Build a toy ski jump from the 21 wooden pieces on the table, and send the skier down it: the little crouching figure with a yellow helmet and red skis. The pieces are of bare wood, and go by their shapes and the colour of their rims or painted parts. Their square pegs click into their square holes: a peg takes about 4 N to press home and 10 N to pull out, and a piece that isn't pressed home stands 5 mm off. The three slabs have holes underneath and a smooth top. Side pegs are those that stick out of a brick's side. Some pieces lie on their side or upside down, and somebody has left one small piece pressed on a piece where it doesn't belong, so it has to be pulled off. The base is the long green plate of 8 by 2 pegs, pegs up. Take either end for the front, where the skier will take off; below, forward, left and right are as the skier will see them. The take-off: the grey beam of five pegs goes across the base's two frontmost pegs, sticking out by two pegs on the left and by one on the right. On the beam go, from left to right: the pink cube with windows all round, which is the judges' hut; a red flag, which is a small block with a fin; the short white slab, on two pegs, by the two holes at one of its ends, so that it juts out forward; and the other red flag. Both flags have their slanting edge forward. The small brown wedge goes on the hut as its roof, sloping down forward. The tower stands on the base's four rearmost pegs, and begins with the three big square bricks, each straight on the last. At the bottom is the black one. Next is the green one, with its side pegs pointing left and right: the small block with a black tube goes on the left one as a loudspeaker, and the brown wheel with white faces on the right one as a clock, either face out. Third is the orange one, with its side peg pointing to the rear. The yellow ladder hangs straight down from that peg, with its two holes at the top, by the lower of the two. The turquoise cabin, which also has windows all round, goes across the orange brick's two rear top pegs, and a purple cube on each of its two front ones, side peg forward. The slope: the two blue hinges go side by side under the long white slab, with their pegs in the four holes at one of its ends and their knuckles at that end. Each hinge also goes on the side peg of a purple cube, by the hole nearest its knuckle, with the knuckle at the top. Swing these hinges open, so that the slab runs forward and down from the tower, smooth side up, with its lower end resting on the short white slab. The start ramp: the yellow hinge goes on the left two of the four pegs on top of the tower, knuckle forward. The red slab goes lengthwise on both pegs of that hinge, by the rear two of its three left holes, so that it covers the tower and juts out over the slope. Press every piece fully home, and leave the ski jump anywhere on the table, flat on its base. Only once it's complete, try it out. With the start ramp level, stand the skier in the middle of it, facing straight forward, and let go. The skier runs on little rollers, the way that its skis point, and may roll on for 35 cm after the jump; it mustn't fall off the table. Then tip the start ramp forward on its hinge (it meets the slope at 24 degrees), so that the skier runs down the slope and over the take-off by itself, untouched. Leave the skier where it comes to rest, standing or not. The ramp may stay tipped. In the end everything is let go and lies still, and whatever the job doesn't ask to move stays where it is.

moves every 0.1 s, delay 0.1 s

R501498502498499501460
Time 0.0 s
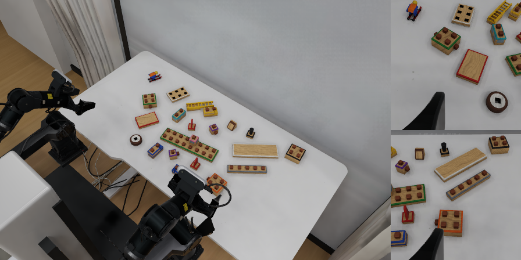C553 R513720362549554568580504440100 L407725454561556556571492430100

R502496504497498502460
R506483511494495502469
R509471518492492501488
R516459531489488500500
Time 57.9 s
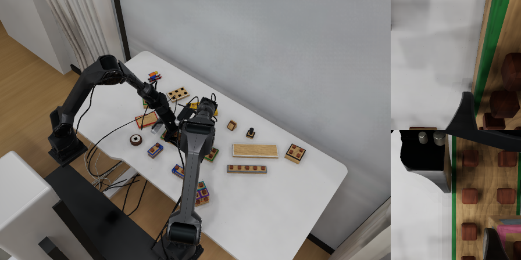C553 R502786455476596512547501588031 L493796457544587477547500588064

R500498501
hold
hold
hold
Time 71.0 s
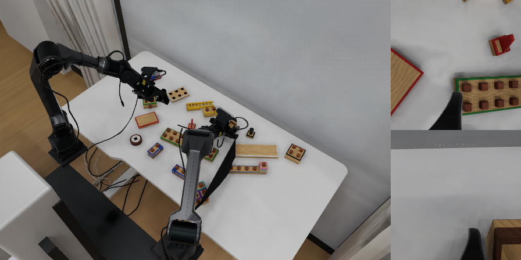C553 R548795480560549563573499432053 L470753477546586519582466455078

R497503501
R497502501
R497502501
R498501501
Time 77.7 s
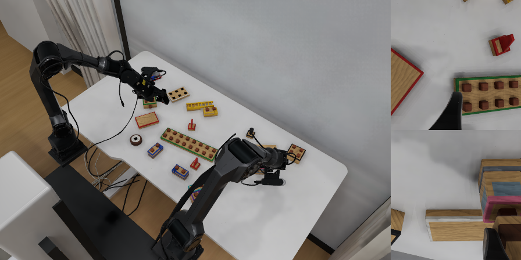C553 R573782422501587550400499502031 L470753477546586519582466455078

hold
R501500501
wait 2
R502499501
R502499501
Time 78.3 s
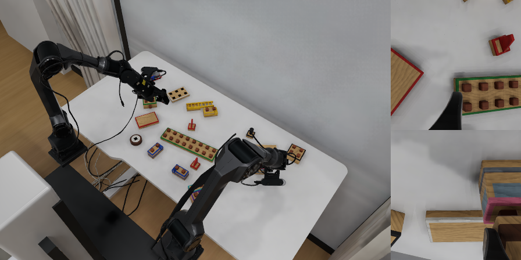C553 R573782422501587550400499502031 L470753477546586519582466455078

hold
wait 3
R500502500
R500503500
R500505500
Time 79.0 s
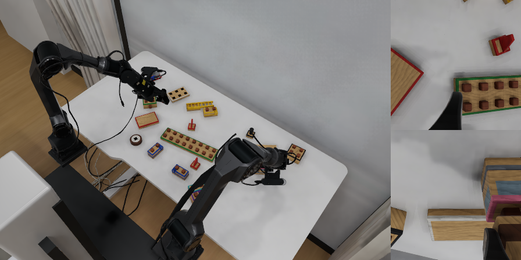C553 R573782423501587550400500502031 L470753477546586519582466455078

R500505500
R499505500
R499504499
R499503500
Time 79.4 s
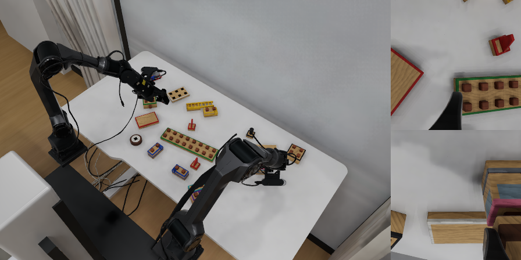C553 R573783423501587550400500502031 L470753477546586519582466455078

hold
hold
hold
hold
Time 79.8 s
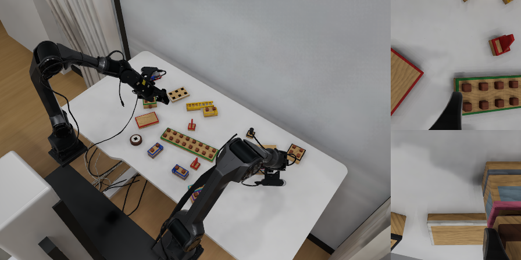C553 R574784423501587550400500502031 L470753477546586519582466455078

R497508497499499501490
R495516495498499502490
R493519493497499502490
R491522490496499503490
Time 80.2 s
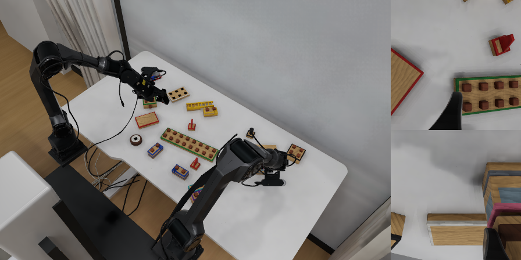C553 R574785423501586550400500502031 L470753477546586519582466454078

R490522489495499504490
R489522488495499504490
R489523488494499504490
R488524487494499504490
R488524487494499504490
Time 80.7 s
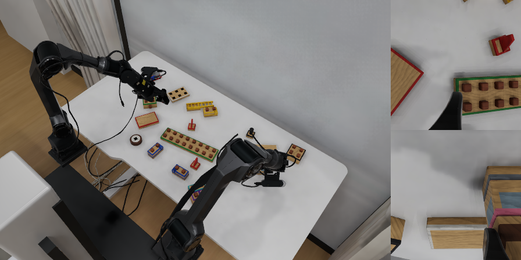C553 R573785423501586550400500502031 L470753477546586519582466454078

R488524487494498504490
R492516491496499503490
R496508496498500502490
R498504498499500501490
R499500500500500500490
R499501499
R499502499
R499502499
R499502499
R499502499
R499502499
R499502499
R499502499
R499502499
R499501499
R499501499499500501524
R499501499499500501524
R499501499500500501519
hold
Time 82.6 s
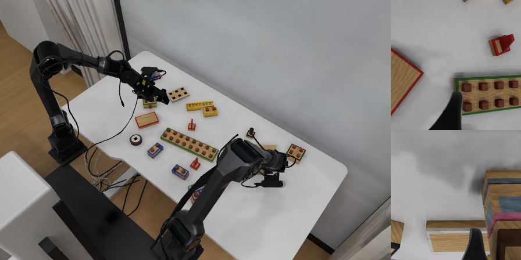C553 R573786422501587550400499502052 L470753477546586519582466454078

R501498501
R501498501
R501498501
R501493498
R501487494
R500473489500499499500
R498461485500497499500
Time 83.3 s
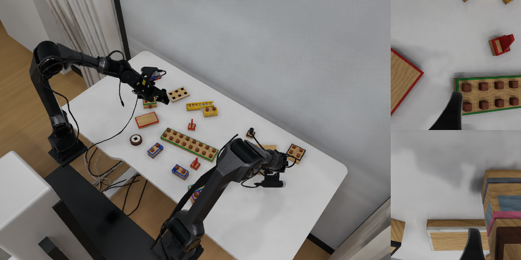C553 R573784422501587550400500502053 L470753477546586519582466454078

R489458488497485496500
R480460492494474494500
R473474498490463491500
R471485503488458489500
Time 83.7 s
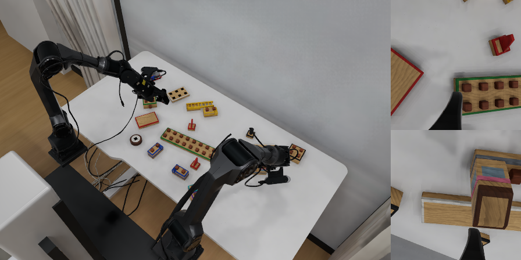C553 R571772418497588547401504486053 L470753477546586519582466454078

R471495507488454487500
R473500507488453487500
R478502506488453487500
R480505505487453487500
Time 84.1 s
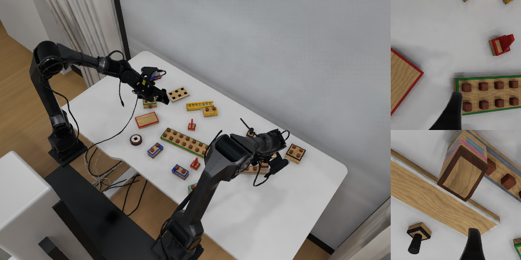C553 R562770420490594532421512439053 L470753477546586519582466454078

R483509503486453487500
R485510503485454487500
R490518502486457487500
R493524502487461488500
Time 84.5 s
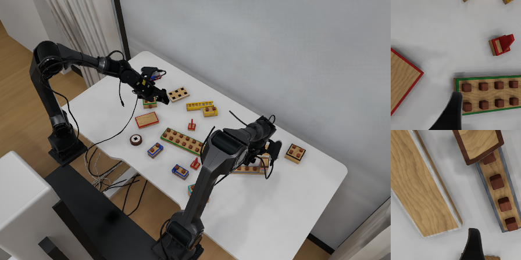C553 R556773422492599513463509407053 L470753477546586519582466454078

R496532501490471491500
R499536501494480494500
R502530502497489496500
R503523502500494497500
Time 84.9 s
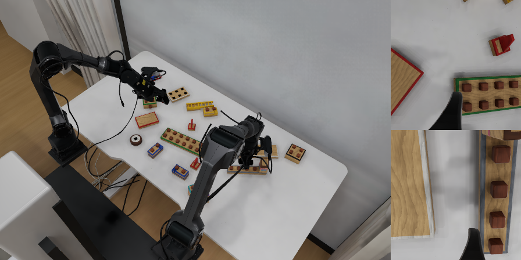C553 R553784422498600500494500400053 L470753477546586519582466454078

R502512501500497498500
R501505501
R501502500
hold
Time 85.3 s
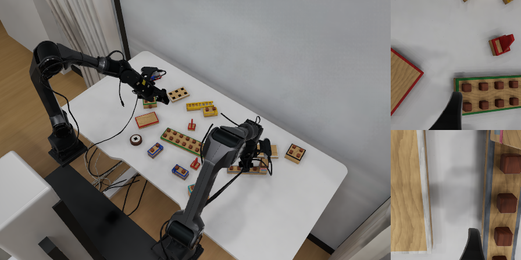C553 R554788422499600500496500400053 L470753477546586519582466454078

hold
hold
hold
hold
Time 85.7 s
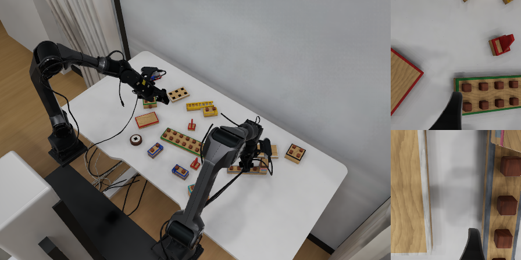C553 R554788422500600500497500400053 L470753477546586519582466454078

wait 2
R500506501
R500512501
R500518501
R500521501
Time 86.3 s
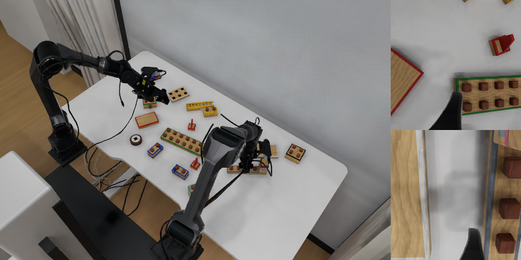C553 R554791422500600500498500400053 L470753477546586519582466454078

R500519501
R500517500
R500511500
R500507501
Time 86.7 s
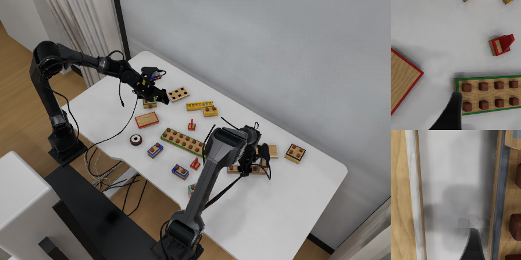C553 R554797422500600500498500400053 L470753477546586519582466454078

R500503501
hold
hold
hold
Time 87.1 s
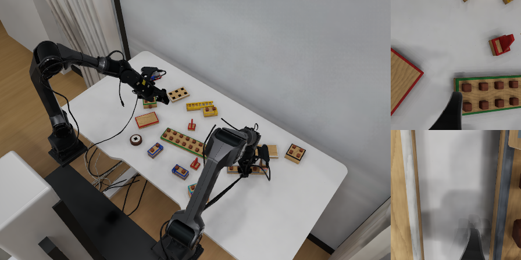C553 R554798422500600500498500400053 L470753477546586519582466454078

R500500501500500500460
R500500501500500500460
R500500501500500500462
R500499501500500500470
